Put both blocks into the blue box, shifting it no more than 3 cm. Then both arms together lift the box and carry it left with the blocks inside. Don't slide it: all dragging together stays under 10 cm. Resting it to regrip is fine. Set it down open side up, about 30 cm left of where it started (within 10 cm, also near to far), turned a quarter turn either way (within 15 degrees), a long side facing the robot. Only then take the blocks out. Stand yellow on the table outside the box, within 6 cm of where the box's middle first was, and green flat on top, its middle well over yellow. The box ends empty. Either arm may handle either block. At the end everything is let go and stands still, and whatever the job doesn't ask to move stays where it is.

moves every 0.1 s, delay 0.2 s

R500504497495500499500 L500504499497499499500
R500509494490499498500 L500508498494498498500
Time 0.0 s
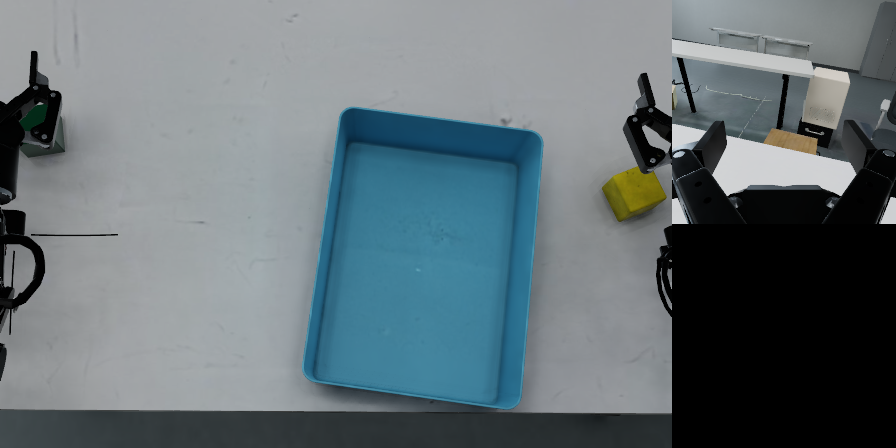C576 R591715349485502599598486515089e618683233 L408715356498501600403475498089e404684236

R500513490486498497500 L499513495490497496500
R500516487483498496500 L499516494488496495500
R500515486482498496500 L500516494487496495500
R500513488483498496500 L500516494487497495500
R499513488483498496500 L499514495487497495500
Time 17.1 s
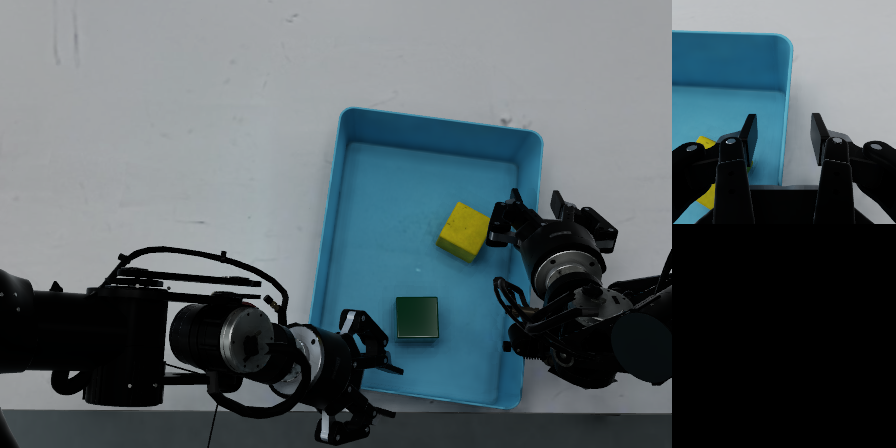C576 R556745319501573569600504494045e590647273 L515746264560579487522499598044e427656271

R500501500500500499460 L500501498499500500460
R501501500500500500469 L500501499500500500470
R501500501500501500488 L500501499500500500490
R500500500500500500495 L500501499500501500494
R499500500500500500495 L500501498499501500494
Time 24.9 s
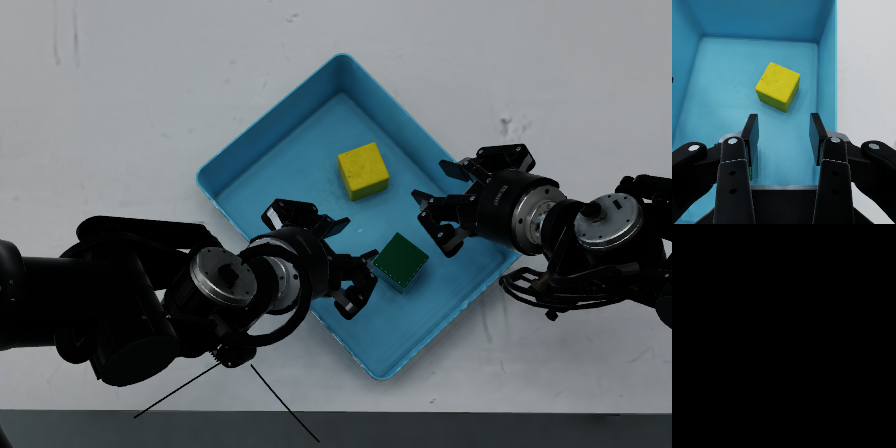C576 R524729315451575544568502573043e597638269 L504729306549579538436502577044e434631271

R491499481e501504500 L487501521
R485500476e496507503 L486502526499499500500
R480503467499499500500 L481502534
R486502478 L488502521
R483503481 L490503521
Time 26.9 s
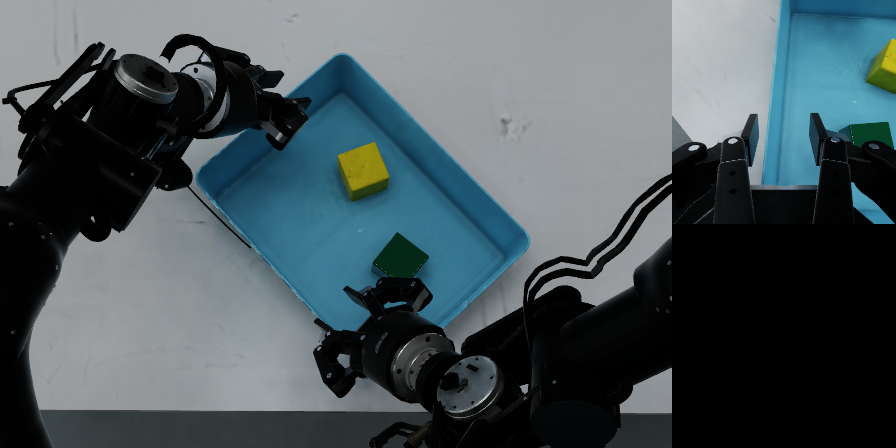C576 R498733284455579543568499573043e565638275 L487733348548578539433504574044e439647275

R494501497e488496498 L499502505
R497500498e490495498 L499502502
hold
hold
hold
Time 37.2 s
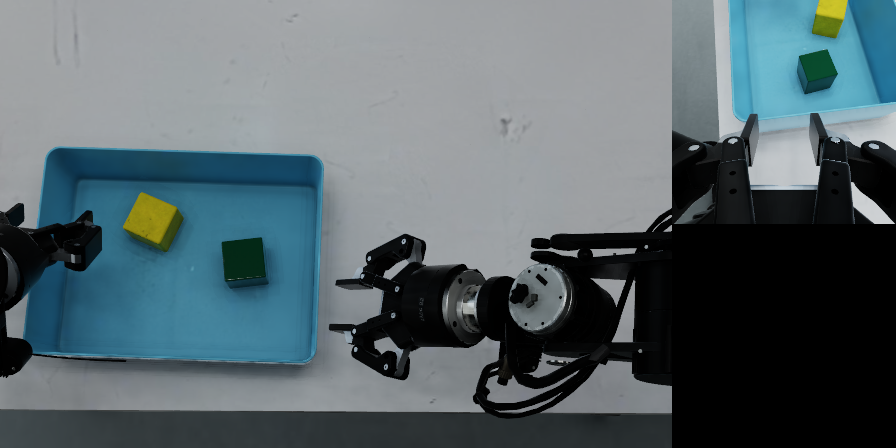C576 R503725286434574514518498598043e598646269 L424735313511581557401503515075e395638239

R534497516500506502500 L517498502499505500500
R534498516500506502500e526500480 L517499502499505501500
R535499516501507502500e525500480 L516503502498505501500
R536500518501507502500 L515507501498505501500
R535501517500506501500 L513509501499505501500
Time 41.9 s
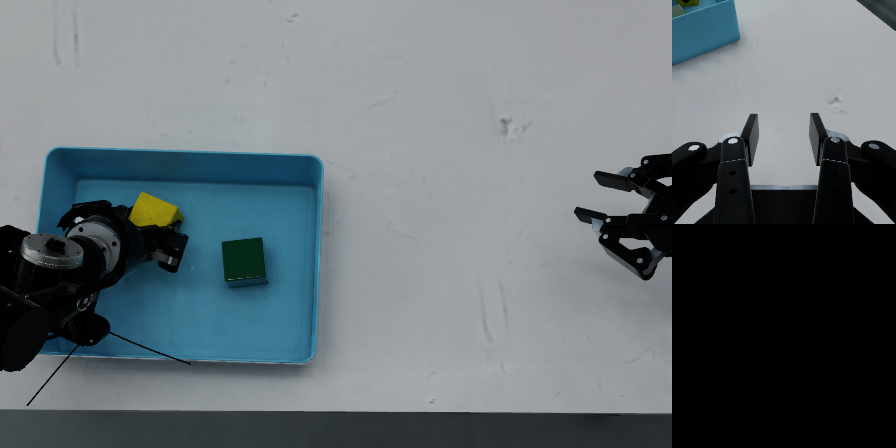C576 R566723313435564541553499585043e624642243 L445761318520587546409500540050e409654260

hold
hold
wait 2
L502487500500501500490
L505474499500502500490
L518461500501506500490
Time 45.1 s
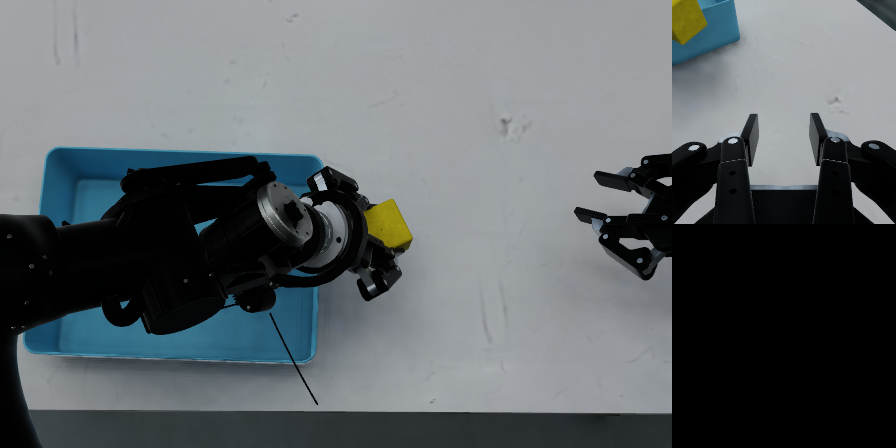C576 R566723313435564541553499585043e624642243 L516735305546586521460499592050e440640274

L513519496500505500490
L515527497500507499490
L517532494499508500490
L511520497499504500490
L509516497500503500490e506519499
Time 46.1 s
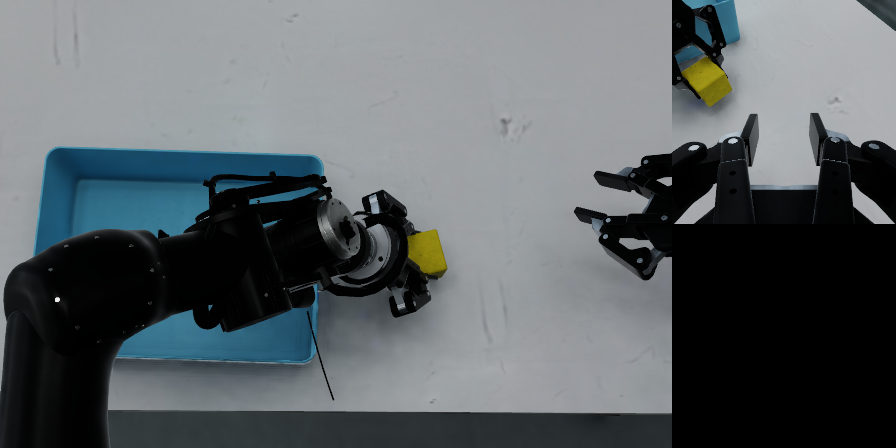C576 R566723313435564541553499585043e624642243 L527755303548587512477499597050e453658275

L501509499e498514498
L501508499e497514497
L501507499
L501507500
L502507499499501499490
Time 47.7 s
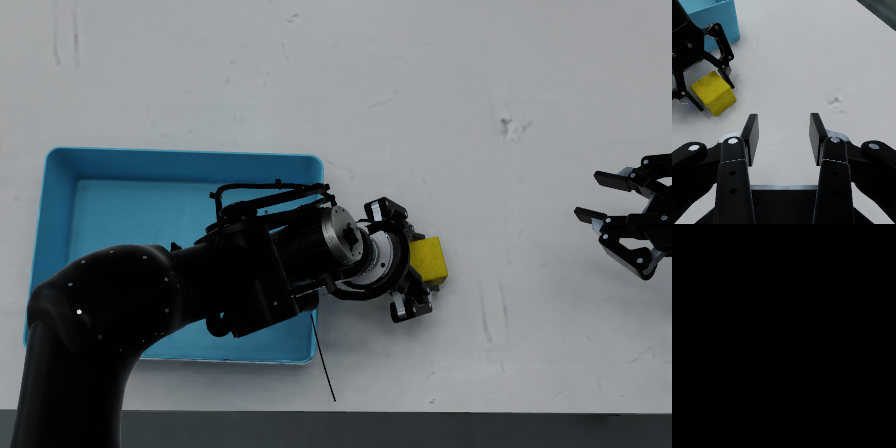C576 R566723313435564541553499585043e624642243 L527762303549587511478500598065e454664274

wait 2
L498487500500500500510
L496475499500500500510
L488463501501500500507
L479457501
L469458503501501500500
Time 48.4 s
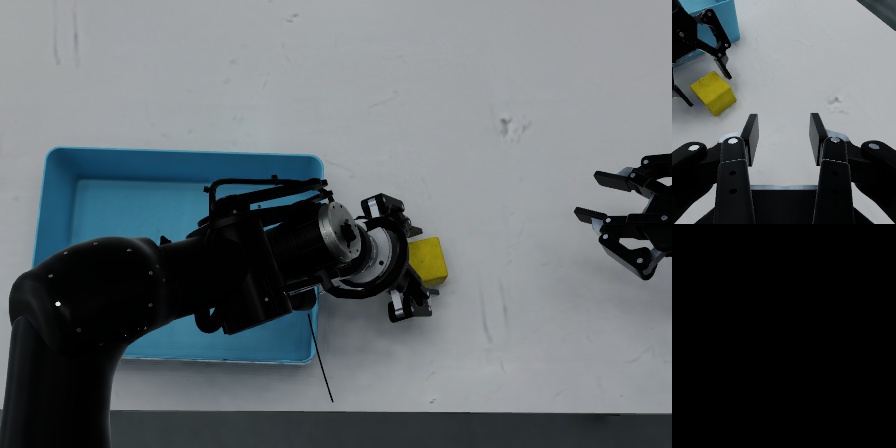C576 R566723313435564541553499585043e624642243 L525753301549587511478500598075e449658275

L463462503501502500500
L462472503
L464479503501501500500
L468483501
L467489502500501500500
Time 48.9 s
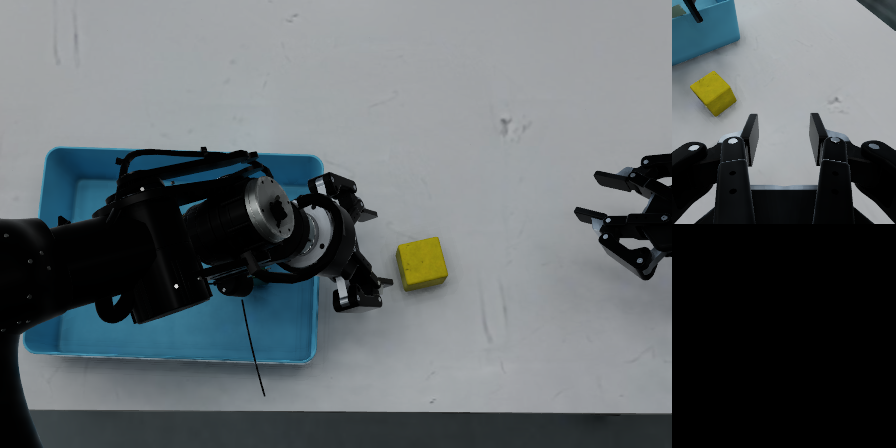C576 R566723313435564541553499585043e624642243 L509737302549587510481500598075e434644273

L464495501
L465499501500501501500
L467506501
L467512501
L467515500500500500500
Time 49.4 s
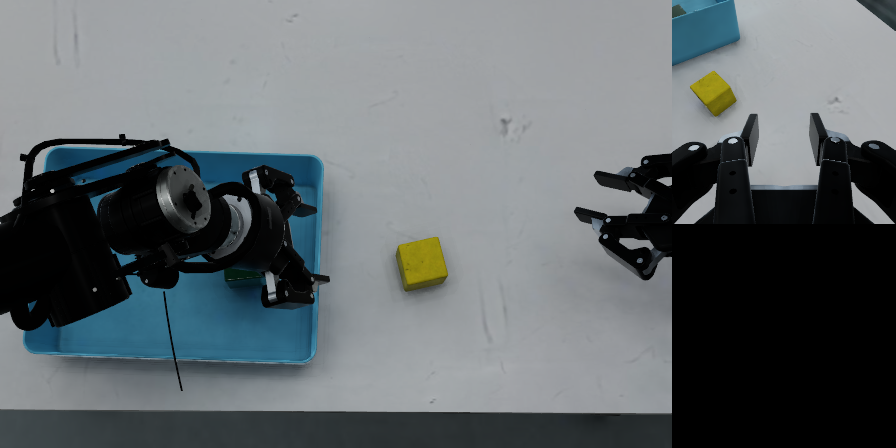C576 R566723313435564541553499585043e624642243 L493734303549587509484499599075e423640269

L470517499
L474517500500501500500
L478516499
L482513500
L488509499
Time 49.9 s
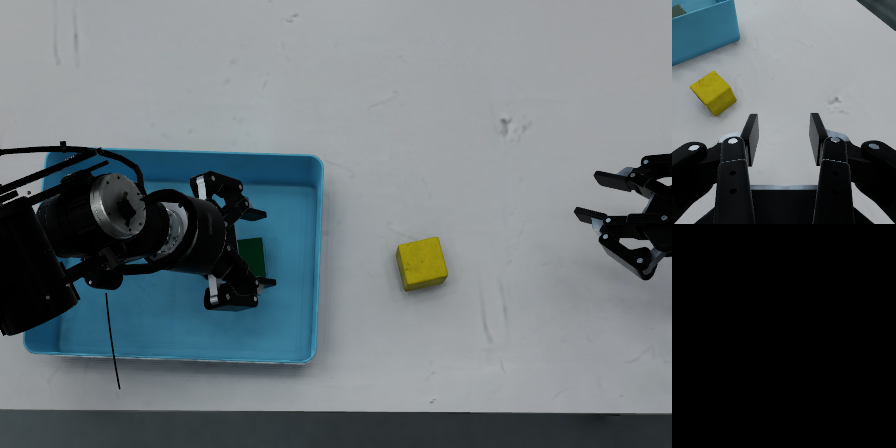C576 R566723313435564541553499585043e624642243 L479742303550586508486499599075e417642266

L490508499
L491507499
L491507499
L493506499499501500500
L493506499
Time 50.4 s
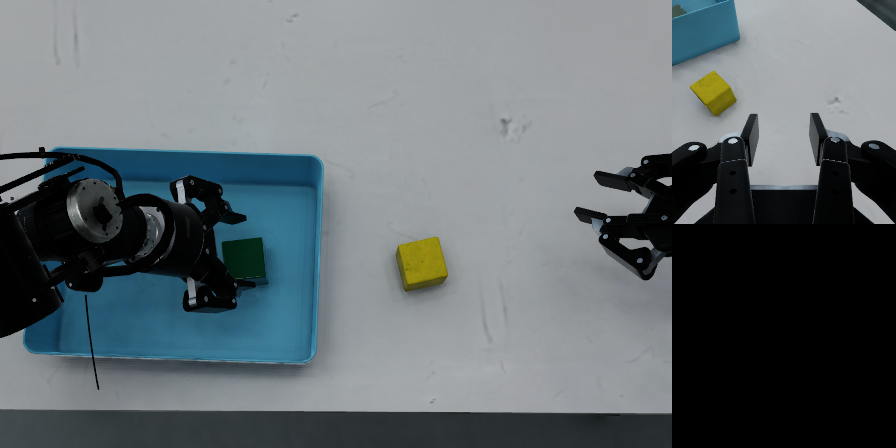C576 R566723313435564541553499585043e624642243 L474746303550586508485499599075e416644265

L493506499
L494506498
L495504499
L497502499
L498501499
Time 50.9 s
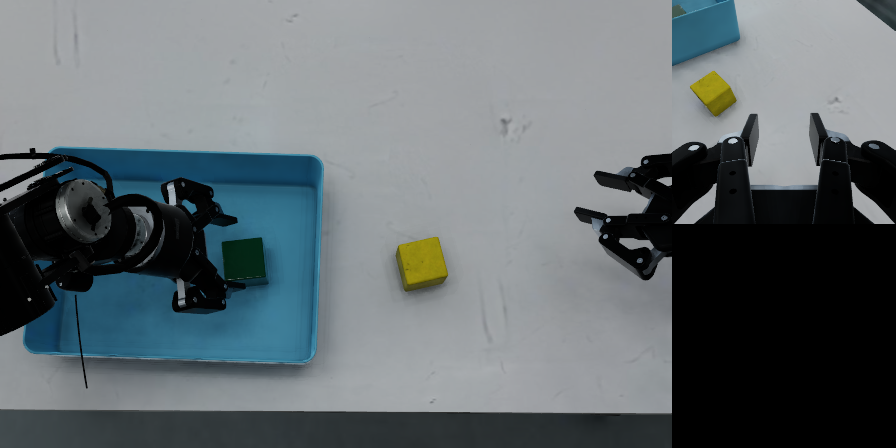C576 R566723313435564541553499585043e624642243 L471748303550586507486500599075e415646265

L499501499
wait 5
L502508500
L504516501
L506519500
L506517500
L505514500
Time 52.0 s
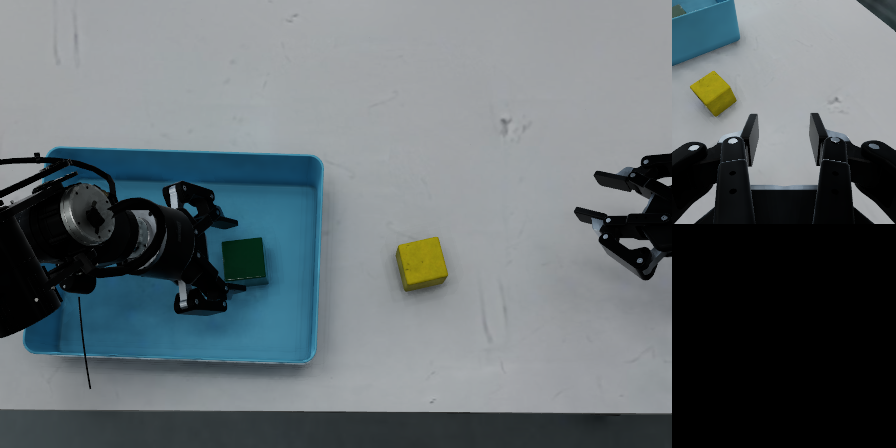C576 R566723313435564541553499585043e624642243 L472753303550587507486500599075e417649266

L504510501
L503507501
L503506502
L503507502
L504507501
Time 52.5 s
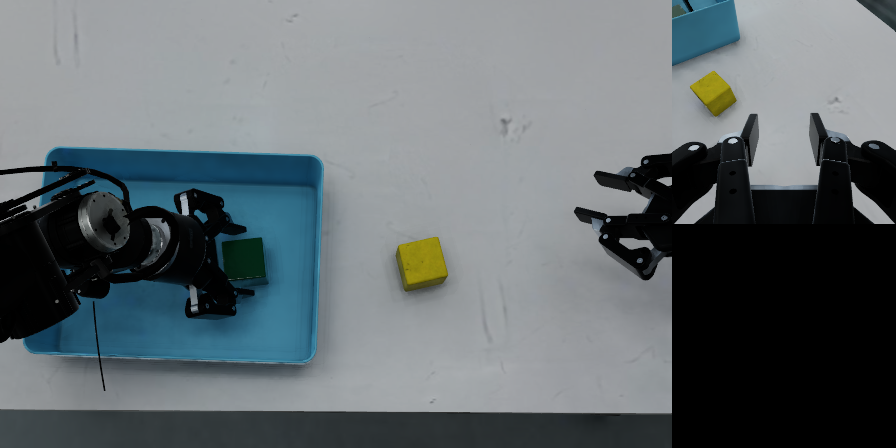C576 R566723313435564541553499585043e624642243 L474758303550587507486500599075e419653267

L503507501
L503504501
L502501501500500500460e505498503
L501500501501500500460e504497503
L500499503501500501460
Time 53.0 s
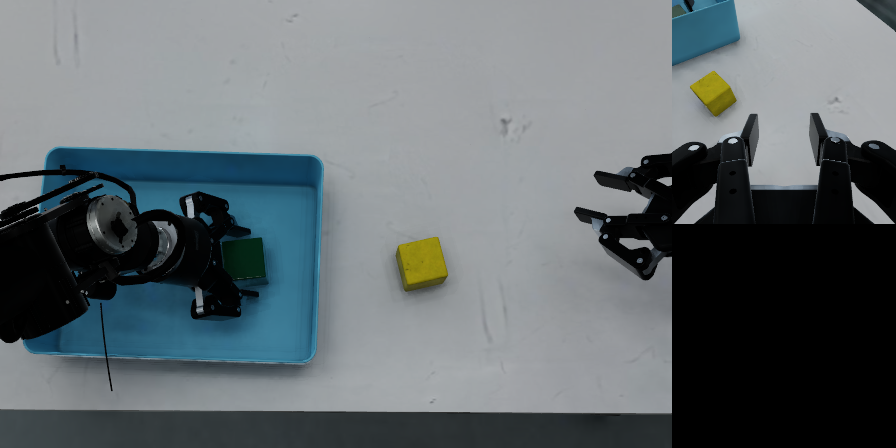C576 R566723313435564541553499585043e624642243 L475761303550586506486501599063e421655268

L501499501500500500460
L501499501500500500460
L500499502501500500460
hold
hold
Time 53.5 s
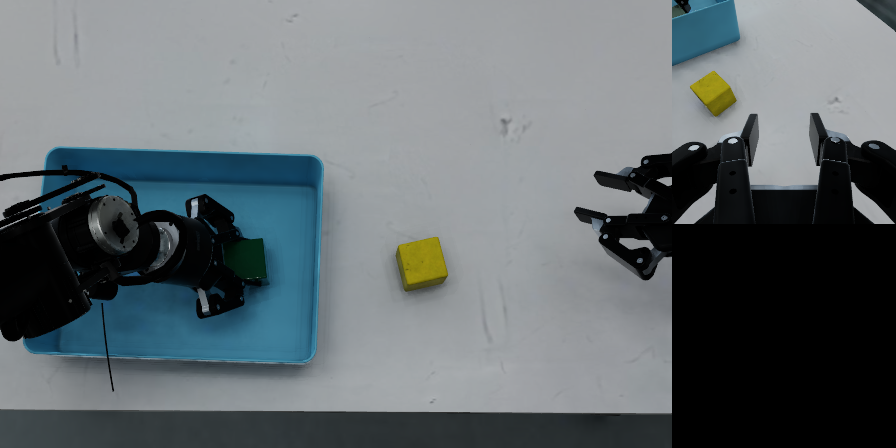C576 R566723313435564541553499585043e624642243 L475761303549587507486499599048e421654268

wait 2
L500486500
L501473500
L502457502
L503447502500499500490
L515446503501498499490
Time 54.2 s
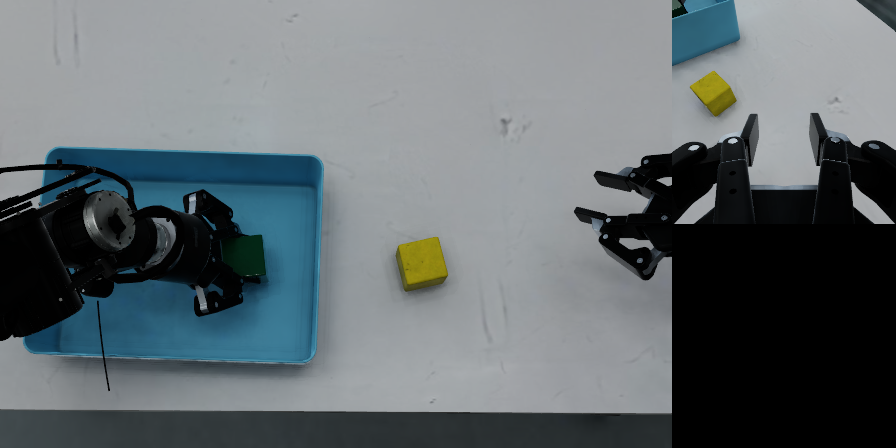C576 R566723313435564541553499585043e624642243 L475752302549587507486500599048e420648267

L525451503501498499490
L533469501
L536485502501499500490
L537493499
L523496499
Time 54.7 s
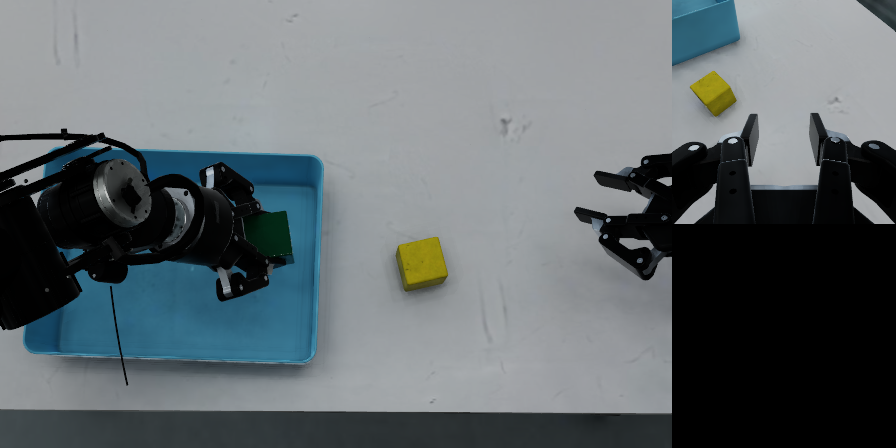C576 R566723313435564541553499585043e624642243 L487733304549587509482500598048e420636266

L523499499500500500490
L530500501
L539499499500500500490
L524500499
L524501498
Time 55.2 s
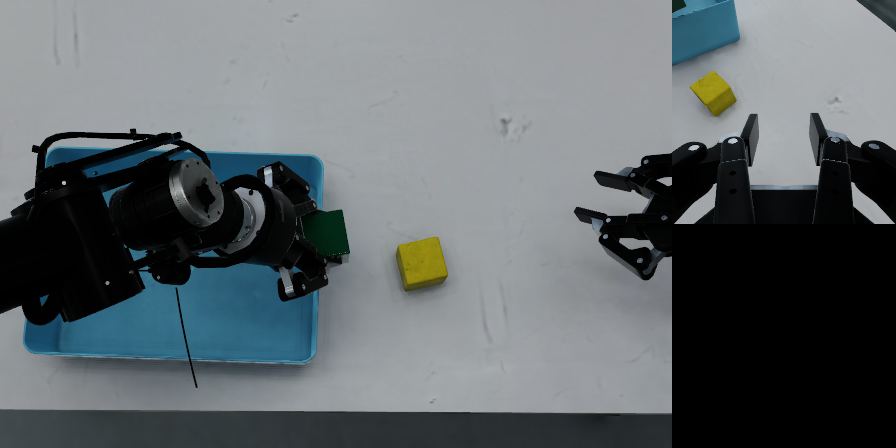C576 R566723313435564541553499585043e624642243 L502731303549587510481500598048e429637271

L530501501500499500490
L539501499
L523502498
L523506498500499500490
L529511500
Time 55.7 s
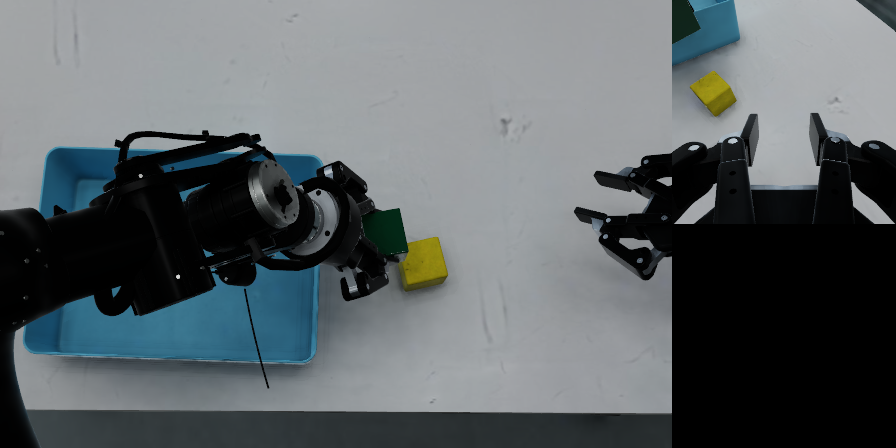C576 R566723313435564541553499585043e624642243 L516731303549587510481500598048e440640274

L536512497
L521508497
L509514498500499500490
L504521500
L503523497
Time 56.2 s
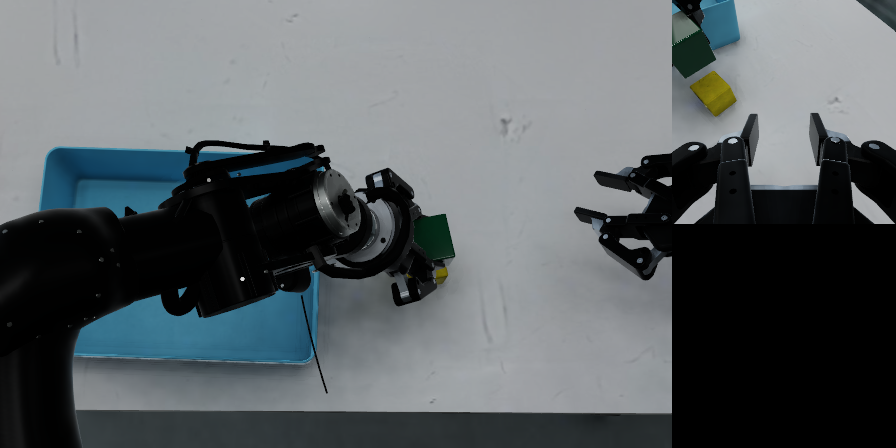C576 R566723313435564541553499585043e624642243 L526736303549587512478499598048e448645276

L502518498
L501515499
L501512499
L501510499
L501509499
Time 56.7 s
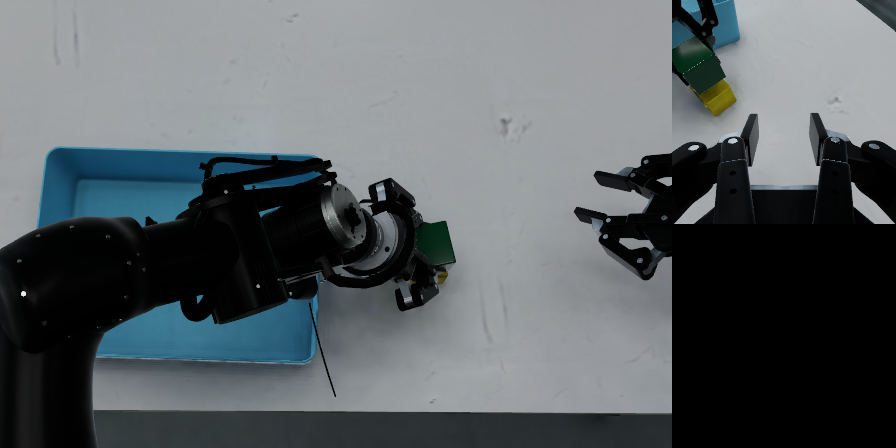C576 R566723313435564541553499585043e624642243 L527745303548587512478499597048e451650276

L500509499
L500509498
L500509499
L500506499
L500502499
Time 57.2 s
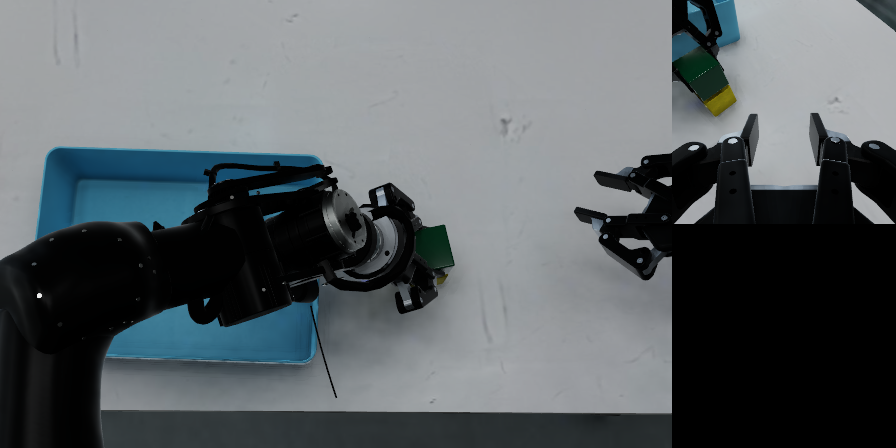C576 R566723313435564541553499585043e624642243 L527748303549587512478499598048e452653276

hold
hold
L500501499499500500518
L500501499499500500518
L500501500500500500516
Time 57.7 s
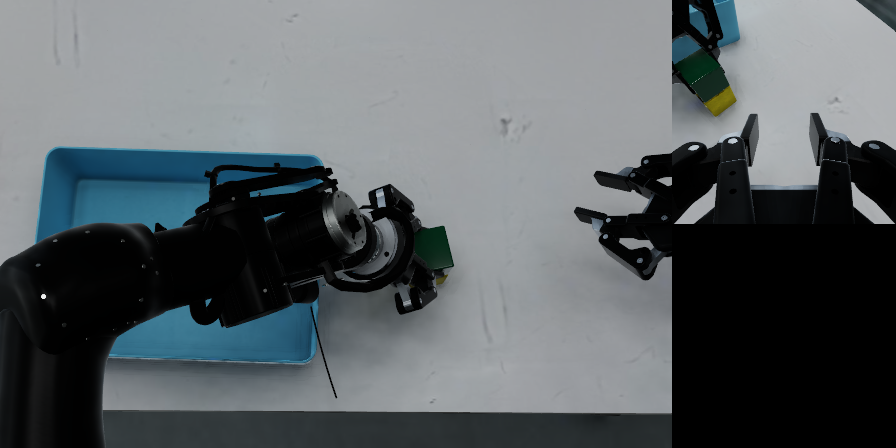C576 R566723313435564541553499585043e624642243 L527749303549587511478499598050e452654276

hold
hold
hold
hold
L498485499500500500522
L495470499500500500522
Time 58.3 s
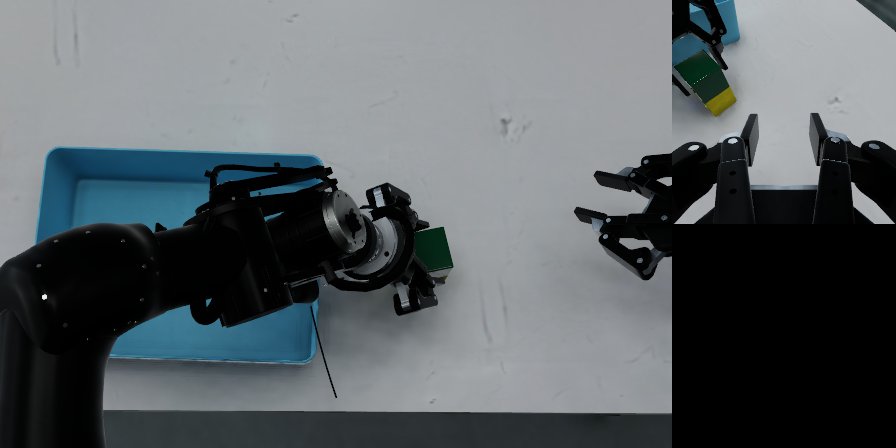C576 R566723313435564541553499585043e624642243 L527749303548587512478499598066e450652276

L485455501501500499514
L475450500
L466450501
L463452500
L466460501
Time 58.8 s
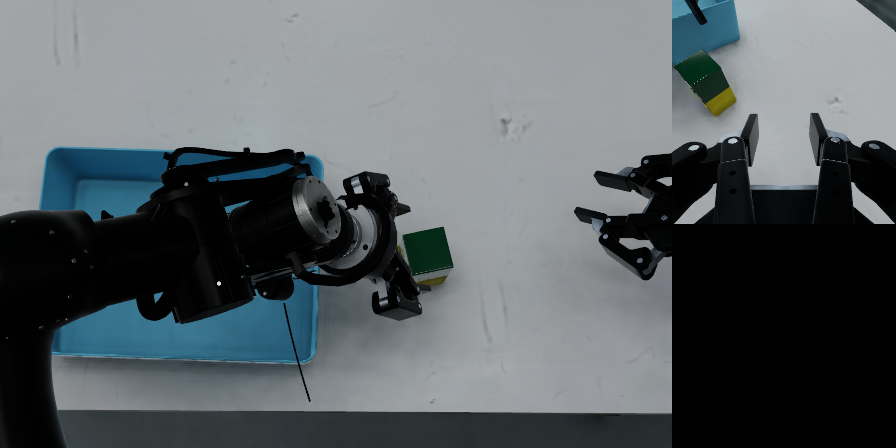C576 R566723313435564541553499585043e624642243 L519730300549587510479500598087e441640274

L472466501
L485481501e491479490
L495493502e501488496
L499499501
hold
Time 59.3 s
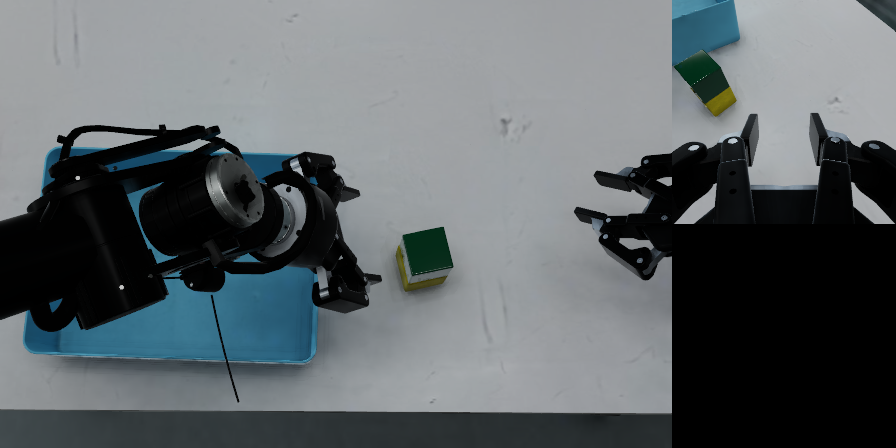C576 R566723313435564541553499585043e624642243 L508717300549586511478500598087e430628269

hold
hold
hold
hold
hold
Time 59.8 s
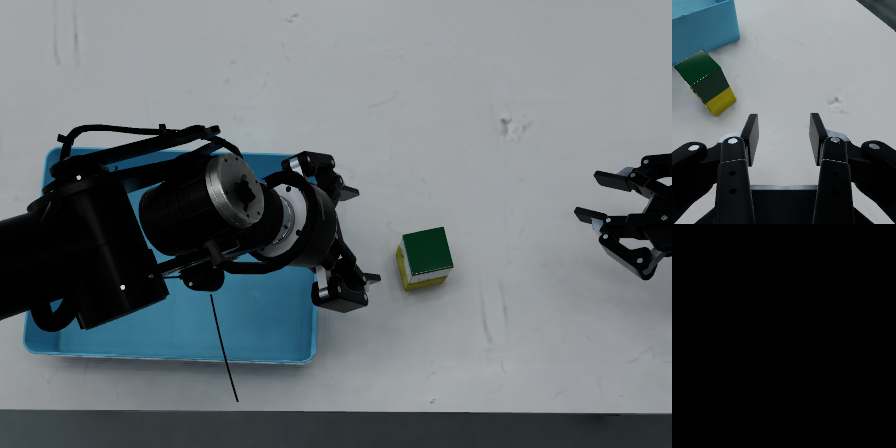C576 R566723313435564541553499585043e624642243 L508717300549586511478500598087e430627269

hold
hold
hold
hold
hold
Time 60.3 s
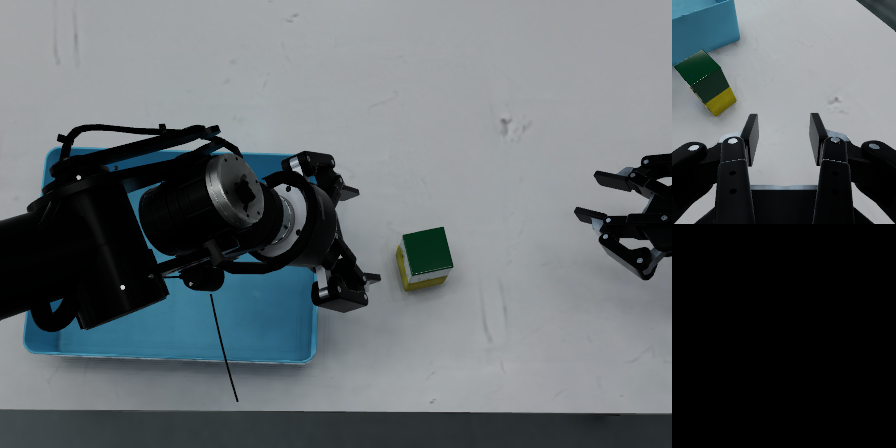C576 R566723313435564541553499585043e624642243 L508717300549586511478500598087e430627269

hold
hold
hold
hold
hold
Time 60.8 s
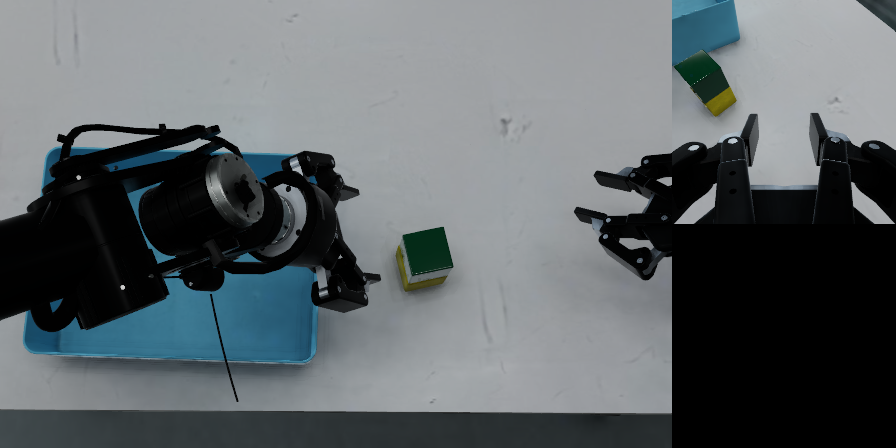C576 R566723313435564541553499585043e624642243 L508717300549586511478500598087e430627269

done
